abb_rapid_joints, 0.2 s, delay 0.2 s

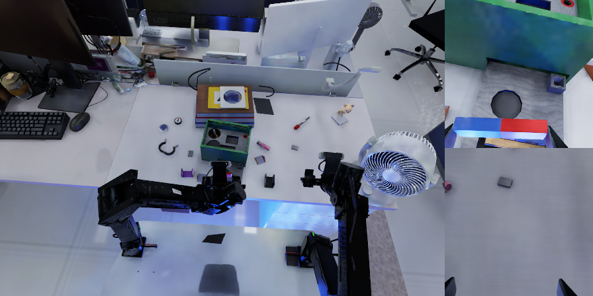R joints -14 42 38 -38 -10 -8, 252 -330 159, 71 0 -71, -1 -100 0, 71. L joints -68 96 53 -12 -49 -56, 252 7 88, 80 -6 -59, 1 -99 12, 64. Camera -137 9 932, 52 1 -85, 5 -100 2
T_ROB_R: MoveAbsJ [-13.9,42.3,37.6,-38.1,-10.3,-8.3], vmax, fine, tool0;
T_ROB_R: g_MoveTo 71.3;
T_ROB_L: MoveAbsJ [-68.5,96.1,52.6,-11.9,-49.3,-56.0], vmax, fine, tool0;
T_ROB_L: g_MoveTo 63.7;

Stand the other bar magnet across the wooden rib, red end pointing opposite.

T_ROB_R: g_MoveTo 70.6;
T_ROB_L: MoveAbsJ [-71.6,101.2,48.5,0.1,-52.9,-48.9], vmax, fine, tool0;
T_ROB_L: g_MoveTo 52.8;
